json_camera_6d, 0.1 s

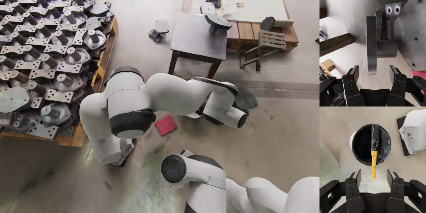R 110 332 604, 23 52 82, 69 50 -52, 47. L 213 -36 830, -42 -30 85, 2 94 34, 54. Camera 960, 0 -34 -94
{"right": {"position": [0.110, 0.332, 0.604], "rotation": [0.682, -0.688, 0.249, 0.695, 0.502, -0.515], "gripper": 0.047}, "left": {"position": [0.213, -0.036, 0.830], "rotation": [0.906, -0.162, 0.390, 0.021, 0.939, 0.343], "gripper": 0.054}}

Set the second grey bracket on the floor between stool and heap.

{"right": {"position": [0.110, 0.332, 0.604], "rotation": [0.682, -0.688, 0.249, 0.695, 0.502, -0.515], "gripper": 0.047}, "left": {"position": [0.211, -0.039, 0.834], "rotation": [0.907, -0.172, 0.385, 0.021, 0.930, 0.366], "gripper": 0.054}}
